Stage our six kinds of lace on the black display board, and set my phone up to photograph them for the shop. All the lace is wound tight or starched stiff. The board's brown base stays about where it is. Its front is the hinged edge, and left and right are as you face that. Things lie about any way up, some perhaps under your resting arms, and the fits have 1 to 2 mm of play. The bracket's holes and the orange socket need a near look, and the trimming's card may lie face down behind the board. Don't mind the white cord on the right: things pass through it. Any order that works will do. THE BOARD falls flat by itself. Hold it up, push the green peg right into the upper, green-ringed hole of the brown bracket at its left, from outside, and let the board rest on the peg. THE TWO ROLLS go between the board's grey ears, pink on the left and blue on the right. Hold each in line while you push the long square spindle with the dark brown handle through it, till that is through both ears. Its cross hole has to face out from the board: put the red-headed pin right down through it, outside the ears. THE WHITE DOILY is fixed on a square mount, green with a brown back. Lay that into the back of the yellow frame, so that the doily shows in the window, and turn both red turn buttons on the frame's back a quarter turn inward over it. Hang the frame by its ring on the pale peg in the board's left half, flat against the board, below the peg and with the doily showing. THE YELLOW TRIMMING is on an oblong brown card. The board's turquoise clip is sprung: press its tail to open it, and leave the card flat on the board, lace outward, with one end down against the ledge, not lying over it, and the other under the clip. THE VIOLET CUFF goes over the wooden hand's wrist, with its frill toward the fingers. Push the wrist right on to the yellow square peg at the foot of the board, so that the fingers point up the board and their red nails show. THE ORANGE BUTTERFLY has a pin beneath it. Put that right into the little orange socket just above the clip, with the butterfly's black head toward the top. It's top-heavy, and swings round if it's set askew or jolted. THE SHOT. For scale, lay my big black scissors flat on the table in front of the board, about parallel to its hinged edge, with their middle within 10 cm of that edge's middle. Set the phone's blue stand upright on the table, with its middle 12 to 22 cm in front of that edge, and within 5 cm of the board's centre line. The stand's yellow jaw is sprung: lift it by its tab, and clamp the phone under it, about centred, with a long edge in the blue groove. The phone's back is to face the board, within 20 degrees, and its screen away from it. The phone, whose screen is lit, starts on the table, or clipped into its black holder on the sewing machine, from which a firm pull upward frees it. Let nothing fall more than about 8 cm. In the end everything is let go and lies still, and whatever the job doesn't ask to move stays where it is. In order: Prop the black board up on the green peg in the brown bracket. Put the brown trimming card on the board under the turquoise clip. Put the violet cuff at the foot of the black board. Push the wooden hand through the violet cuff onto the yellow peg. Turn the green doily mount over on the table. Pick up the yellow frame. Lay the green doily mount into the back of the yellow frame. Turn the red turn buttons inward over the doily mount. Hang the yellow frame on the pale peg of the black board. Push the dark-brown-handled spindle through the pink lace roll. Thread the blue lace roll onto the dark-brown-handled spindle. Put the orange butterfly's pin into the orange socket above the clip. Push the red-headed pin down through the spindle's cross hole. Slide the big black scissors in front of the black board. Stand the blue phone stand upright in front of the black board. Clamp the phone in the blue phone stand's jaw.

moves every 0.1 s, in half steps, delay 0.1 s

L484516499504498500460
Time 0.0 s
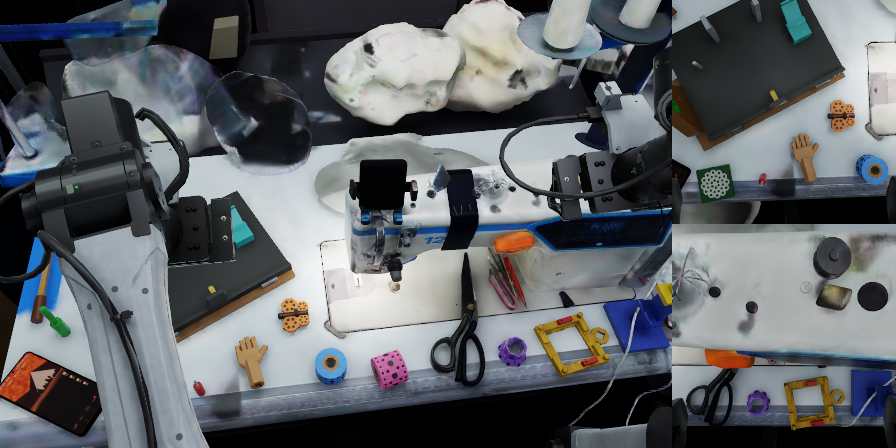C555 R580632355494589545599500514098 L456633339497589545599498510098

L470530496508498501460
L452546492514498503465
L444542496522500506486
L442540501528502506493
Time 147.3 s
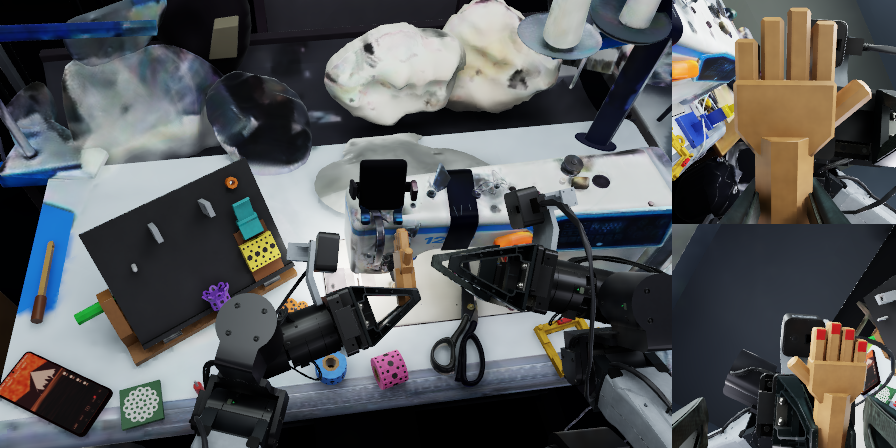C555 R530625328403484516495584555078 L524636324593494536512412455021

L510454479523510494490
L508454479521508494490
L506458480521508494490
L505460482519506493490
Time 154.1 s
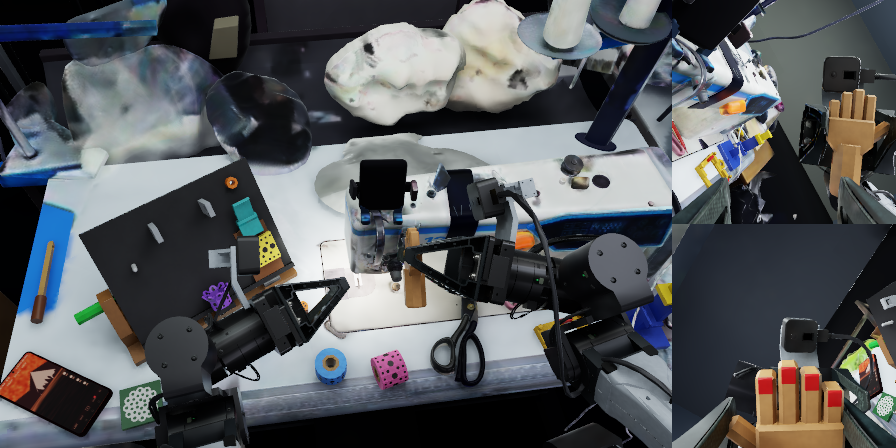C555 R519625330402486515497583555049 L501639329584495554523413457052

R450520528514518481490 L437568531483474513500
R447518532518520479490 L442558527485476513500
R447522540520526476490 L438556525487476513500
R444528546522530472490 L434562523485476515500
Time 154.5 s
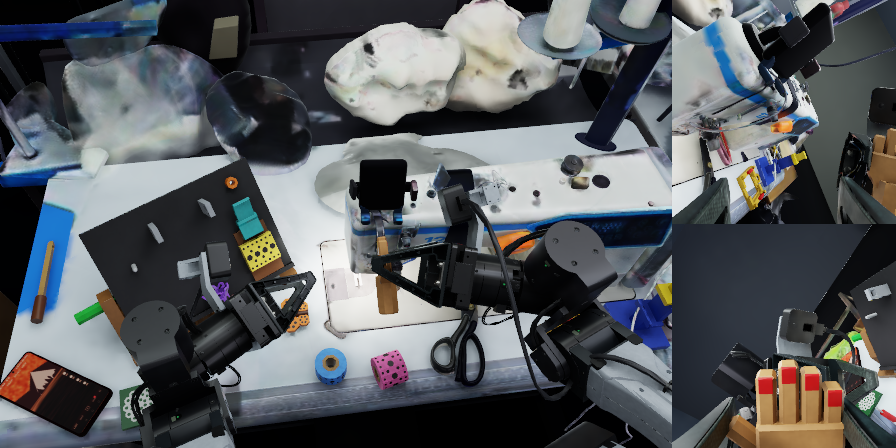C555 R511630331402495516505581558049 L491647335575504566533411469052

R446526544522528474490 L434558519485476513500
R448524546522528474490 L433556515485476515500
R448524548524530474490 L431556509485478517500
R448518544524528476490 L431556507484478519500
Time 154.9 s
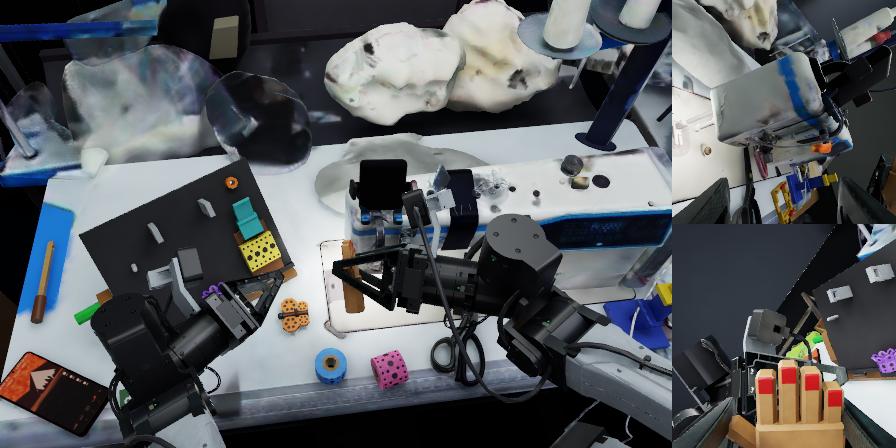C555 R501638335403508525522575562049 L480655339564514576541411482052

R449514542524526476490 L430556500482480519500
R448512544526526476490 L430560494482480519500
R446508544526526478490 L429556490482482519500
R446510544524526478490 L427554486480484521500
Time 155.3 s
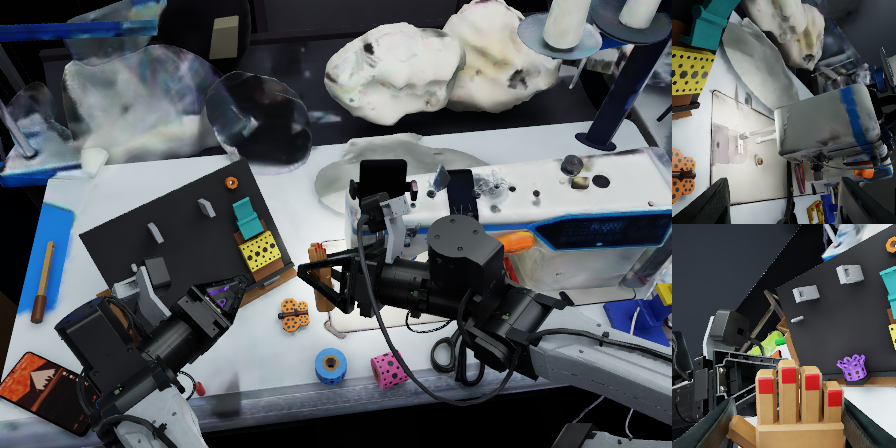C555 R492645339408520534538565565049 L467662341551526582549413497052

R446510544524526478490 L427554482478486520500
R446510544524526478490 L427554478478486520500
R463498533519520485490 L457542481483492515500
R465498533519520485490 L458540477481494513500
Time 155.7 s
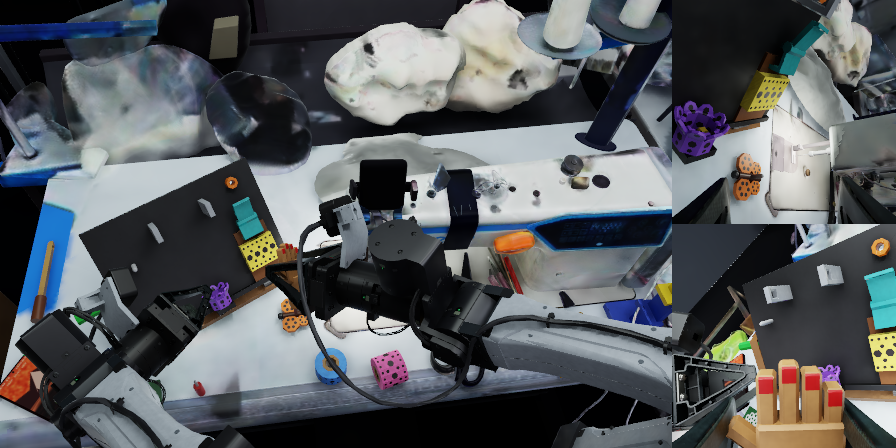C555 R483651343415530543552553567049 L453669339539539583557418511052

R459500535519520483490 L450538472479494512500
R443504536522520482490 L428544468475490514500
R458502529517516485490 L454536472481496511500
R464504529517518485490 L461534465479500510500
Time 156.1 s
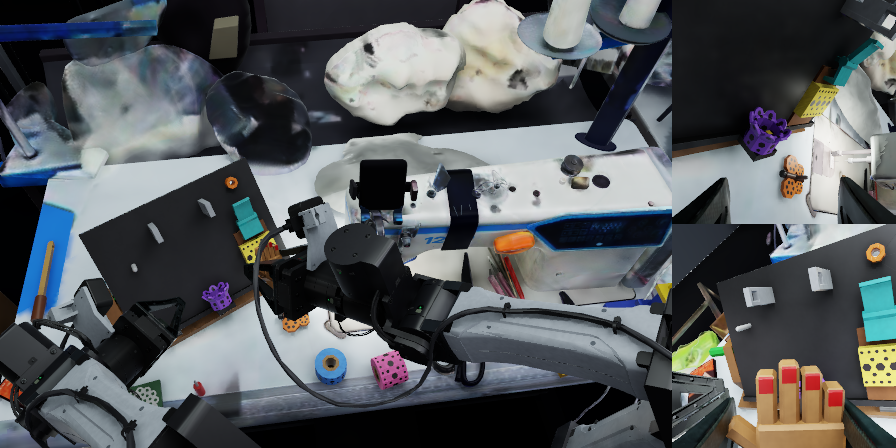C555 R476655346421535550561543567049 L443674336531550581562425523052

R459504533517520483490 L457532456477502510500
R443506534520520481490 L440536447471500512500
R458504525515516485490 L463530457477502508500
R458512529516520481490 L483526459480506502500
